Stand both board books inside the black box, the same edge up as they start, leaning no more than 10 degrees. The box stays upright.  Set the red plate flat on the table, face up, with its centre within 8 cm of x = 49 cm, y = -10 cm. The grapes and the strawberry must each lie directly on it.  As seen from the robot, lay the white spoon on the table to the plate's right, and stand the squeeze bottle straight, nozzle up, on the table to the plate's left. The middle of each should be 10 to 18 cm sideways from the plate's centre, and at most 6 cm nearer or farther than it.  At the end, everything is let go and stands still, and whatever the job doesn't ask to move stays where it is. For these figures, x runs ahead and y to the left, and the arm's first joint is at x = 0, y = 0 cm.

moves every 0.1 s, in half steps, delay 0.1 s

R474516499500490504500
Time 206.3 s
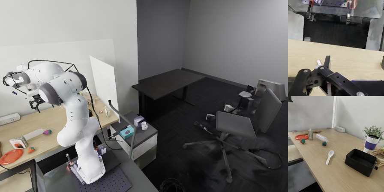C528 R317645458522597486430506428087e401567403

R448530498500482510500
R428544497503474514500
R418552493501470514500
R414554493501468516500
R414552493501468516500
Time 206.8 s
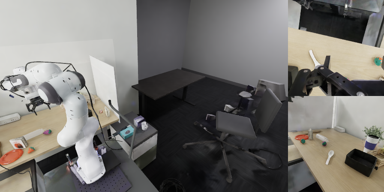C528 R304653458516598492442503419087e397567406

R414550495499468516500
R414550495499468516500
R416548495499468516500
R412548495499468518500
R410548493499468518500
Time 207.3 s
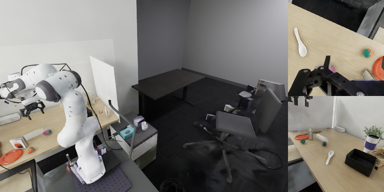C528 R291661457509599495457499410087e390567410

R412546493499468516500
R410546493499468516500
R406544496499468516500
R406542498501468516500
R404544498501468518500
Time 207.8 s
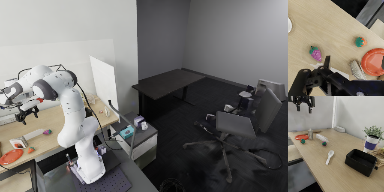C528 R276671456500600497475497403087e382569416

R402544498501466518500
R404544498501468516500
R404544500501468516500
R402546500501466516500
R404544502501466516500
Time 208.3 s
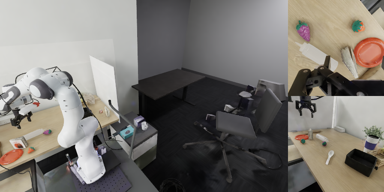C528 R260680454490599497494496400087e373572421

R402546502503466516500
R400546502503468516500
R406544502503468516500
R426532503502476512500
R434526504502478510500
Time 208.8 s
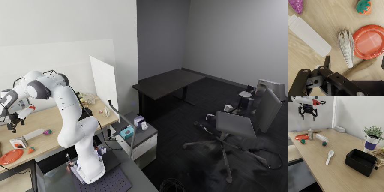C528 R246689453482598494512496401087e363577427

R442520506504480510500
R444516506504482508500
R450516506504484508500
R456514506502486508500
R462512505502486506500
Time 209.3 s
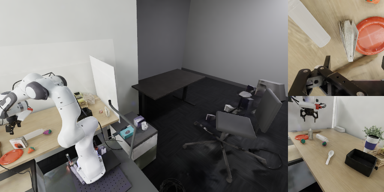C528 R238693453478597493521498402087e357580431

R466508505502488506500
R466506505502490506500
R468506505502490506500
R470506505504490506500
R474504507504492504500
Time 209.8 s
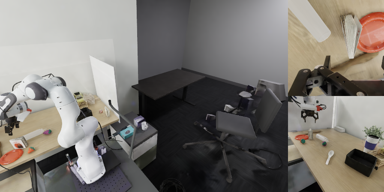C528 R235694453477597492525498403087e355582432

R480502507502494504500
R484500507502494504500
R486498507502494502500
R486498505
R488498504
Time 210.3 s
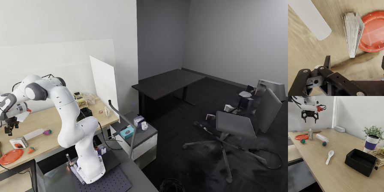C528 R234695453476597492526499403087e354583433

R490498504
R494500504
R498500502
hold
hold
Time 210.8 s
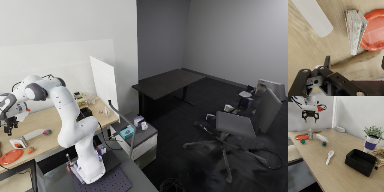C528 R232695453475597493528500404087e353584433

hold
hold
R502528494503500486474
R500556488509498472474
R497582484511500462476
R489590482512502460486
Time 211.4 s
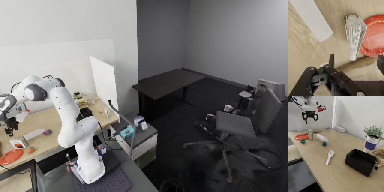C528 R234702452488599496531500405063e349588434

R488574488511502468500
R486562499507504480500
R490548504504506488500
R496540508504506492500
R500532508504506494500
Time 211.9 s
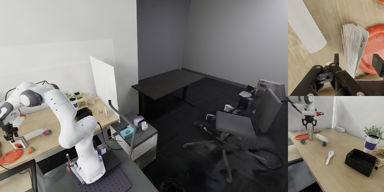C528 R232714451499600498532499405061e340596434

R500526504504506496500
R498522500504506498500
R498520498504506498500
R496518498504506498500
R496520500504506500500
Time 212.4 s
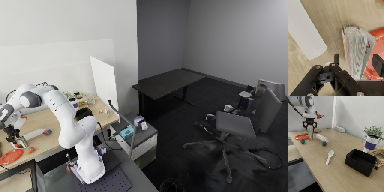C528 R233718451500600498532498405061e338598435

R494518500504506500500
R494512502504506500500
R492508502504506502500
R492504500504506502500
R494502500504506502500
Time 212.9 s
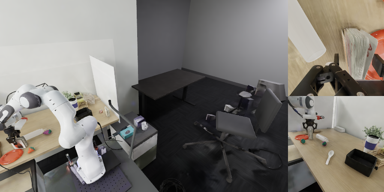C528 R233720451501600498532498405061e337599435

R494500500504506502500
R494500500504506502500
R496500500
hold
hold
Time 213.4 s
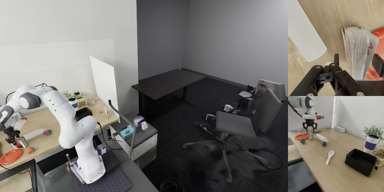C528 R232720451500600500530500405061e337599434

hold
hold
hold
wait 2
R502500498500500500460
R502500498500500500460
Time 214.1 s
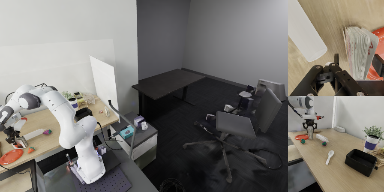C528 R232720451500600500529500404053e337599434

R502500498500500500460
R502500498500500500460
R502500498500500500461
R502500498500500500470
R502500498500500500480
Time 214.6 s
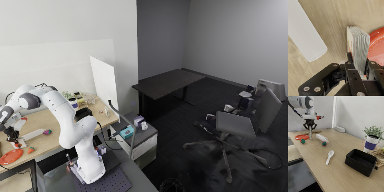C528 R232720451500600500529500404014e337599434

R502500498500500500485
R502500498500500500485
R502500498500500500485
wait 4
R502454498
R502406498
R519396519498496498490
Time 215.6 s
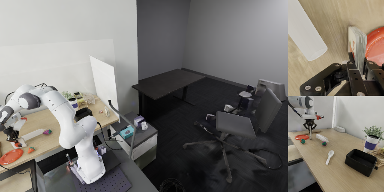C528 R231715451499600501530501405014e339597434

R542400540498494496490
R556420554496492496490
R571450565494490496490
R577468565494488496490
R577478565492488496490
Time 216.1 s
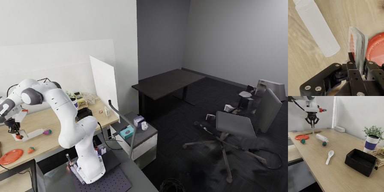C528 R238703462499600503532504405014e345591434

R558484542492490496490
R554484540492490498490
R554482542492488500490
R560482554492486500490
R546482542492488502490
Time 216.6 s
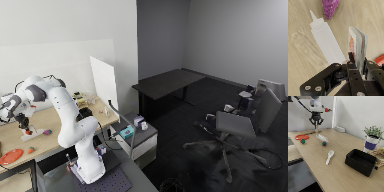C528 R250702474502600503537502407014e352586437

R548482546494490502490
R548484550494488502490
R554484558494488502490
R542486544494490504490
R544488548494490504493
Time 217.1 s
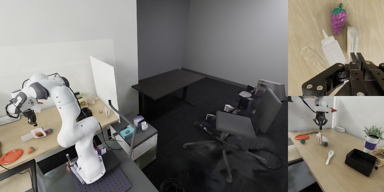C528 R259701485502600503540501409000e357584439

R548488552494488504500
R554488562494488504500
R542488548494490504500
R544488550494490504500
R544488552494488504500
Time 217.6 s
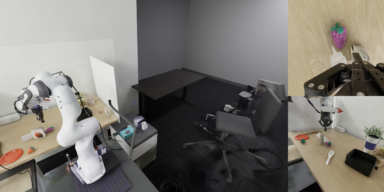C528 R268700496502600502544501410000e361582441

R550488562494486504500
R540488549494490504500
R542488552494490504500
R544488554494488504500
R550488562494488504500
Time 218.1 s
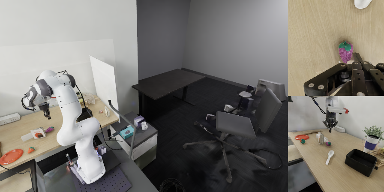C528 R276699506502600502548501412000e364582443

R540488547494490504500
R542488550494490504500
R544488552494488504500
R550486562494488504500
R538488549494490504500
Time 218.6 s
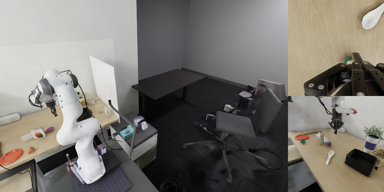C528 R287699519502600502552501415000e367582446

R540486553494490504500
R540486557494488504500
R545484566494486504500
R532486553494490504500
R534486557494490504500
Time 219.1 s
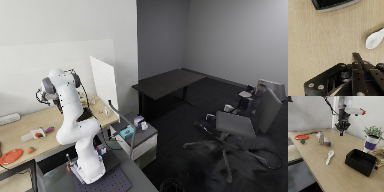C528 R297698529502600503556501417000e370582448

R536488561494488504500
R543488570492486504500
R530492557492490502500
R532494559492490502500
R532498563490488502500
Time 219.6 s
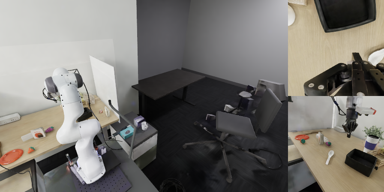C528 R305696539502600504559502419000e373582451

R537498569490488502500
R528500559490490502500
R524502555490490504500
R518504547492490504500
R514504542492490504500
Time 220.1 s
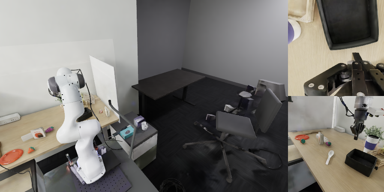C528 R313696548502600504562502422000e374584455

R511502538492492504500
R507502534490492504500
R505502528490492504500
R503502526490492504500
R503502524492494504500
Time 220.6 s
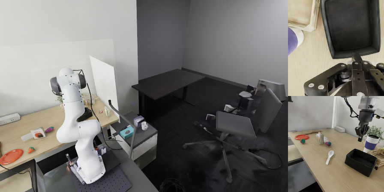C528 R317697554502600503564502423000e375585457

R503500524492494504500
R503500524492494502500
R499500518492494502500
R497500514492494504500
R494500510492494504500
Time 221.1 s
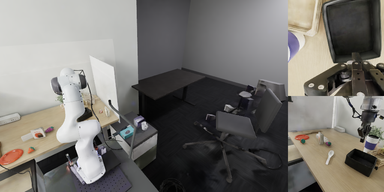C528 R318697556502600503565501424000e375586458

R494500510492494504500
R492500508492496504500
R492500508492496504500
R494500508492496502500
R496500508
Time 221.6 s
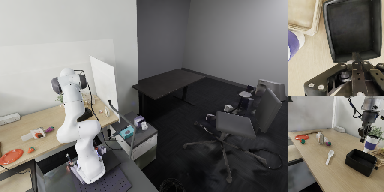C528 R318697556501600500566500425000e375587460

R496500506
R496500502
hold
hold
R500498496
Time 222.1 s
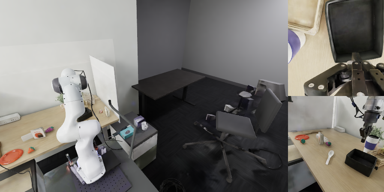C528 R317697557500600499567499425000e374588461

R500498496
R500498496
R500498496
R500498496
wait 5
R483498475502504500540
R466496451502506500540
R451496432502508500540
R443496420502508500540
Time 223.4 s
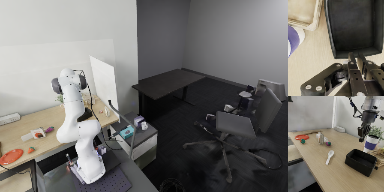C528 R312697551501600498566498425025e373587458

R443496418504510500540
R449498424504510502532
R451498426504510502523
R451500428506512502513
R449500430506512502500
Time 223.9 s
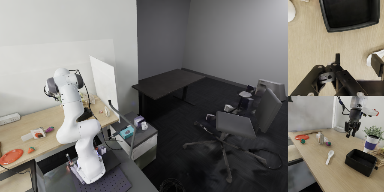C528 R300696536501600497563497422061e371584453

R447500430506512502500
R447498430506510502500
R447498432506510502500
R447498432506510504500
R447500432506512504500
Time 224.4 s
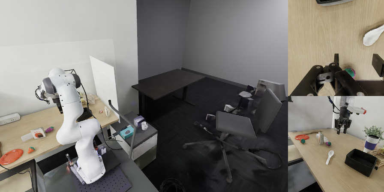C528 R289695521501600497559497420061e368582447

R447500434506512502500
R447500434506512502500
R445498434506510502500
R446498436508510502500
R446498436508510502500
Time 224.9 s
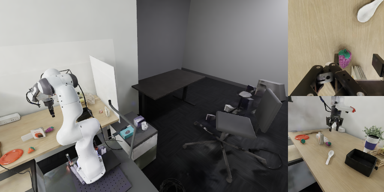C528 R279695508501600497556496417061e366581444

R446500436508510502500
R448500438508510502500
R448500440508510502500
R448500440508510502500
R450500446508510502500
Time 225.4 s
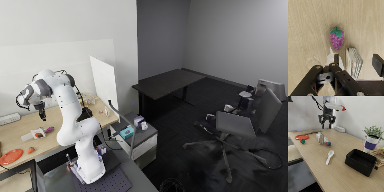C528 R267694491501600496551496414061e363581440

R461500465508508502500
R465502475508506502500
R467502483508506502500
R467500487508506502500
R468502489508506502500
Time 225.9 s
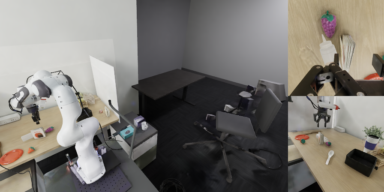C528 R262694483501600497549497413061e361581438

R470502493508504502500
R472504497506504502500
R474504499506504502500
R474504501506504502500
R474506501506504502500
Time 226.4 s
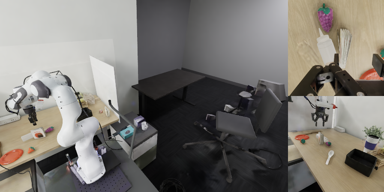C528 R260693480501600497548497412061e361581437

R474506501506504502500
R478508505506504502500
R480508511506504502500
R483508515506502502500
R483508517506502502500
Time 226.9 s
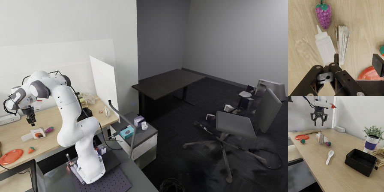C528 R259693478501600497548497412061e360581436

R483508517506502502500
R483508515506502502500
R484510513
R488508506
R492504504
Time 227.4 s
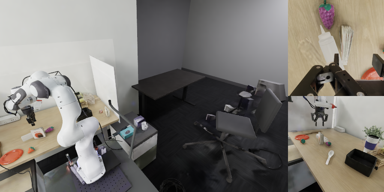C528 R257694480500600500547500412061e359581437

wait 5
R504500498
R504500498
R504500498
R504500498
R504500498
R498528500
R492558504500504500500
R490562504
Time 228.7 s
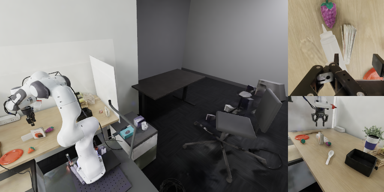C528 R256697480500600500546500411061e357583439

R490576504
R490576506
R492572508500504500500
R494552508
R496544508
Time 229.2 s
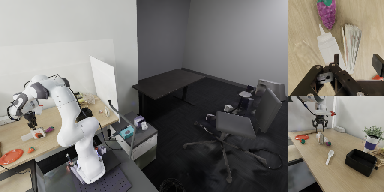C528 R255710480500600499545499411061e353587442

R496536508
R496534508
R498532506
R498530506
R498528506
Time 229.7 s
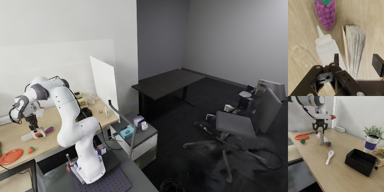C528 R255715480500600499544499410061e351590443

R498526506
R500526508
R500522508
R500516508
R500512506
